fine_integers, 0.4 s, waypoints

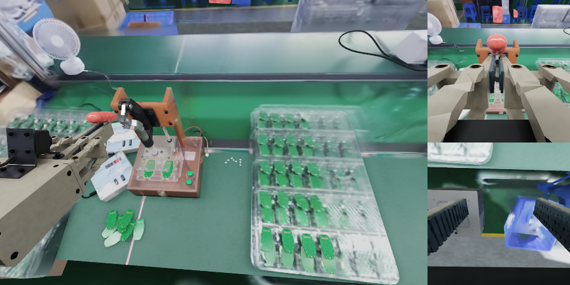R 293 -441 100, 2 0 -100, 2 -100 0, 76. L 521 151 333, 88 0 -47, -1 -100 0, 4. Camera 362 -42 561, 54 8 -84, 6 -100 -5
29336,-44127,9978,-31406,-330,-328,7558,52119,15084,33332,26937,-95,16152,404

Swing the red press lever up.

29335,-44137,9986,-31408,-323,-333,7558,55845,15134,36487,26923,-69,16156,356
